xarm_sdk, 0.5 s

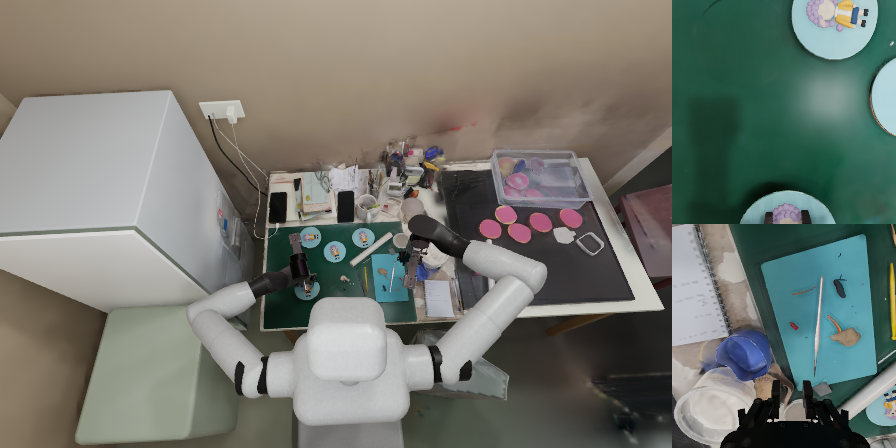R 396 -255 130, 1 1 -100, 28 96 1, 21. L 370 145 51, 14 2 -99, 19 -98 1, 27. Camera -90 19 1364, 48 -1 -88, -6 -100 -2
right.set_servo_cartesian([395.8, -254.9, 130.3, 179.3, 0.3, 163.6])
right.set_gripper_position(252)
left.set_servo_cartesian([370.3, 144.6, 51.3, 179.6, -8.1, 11.2])
left.set_gripper_position(330)

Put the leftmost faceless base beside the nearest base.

right.set_servo_cartesian([395.9, -255.2, 130.6, 179.3, 0.2, 163.6])
right.set_gripper_position(249)
left.set_servo_cartesian([301.3, 119.8, 45.7, 179.7, -8.0, 0.3])
left.set_gripper_position(284)
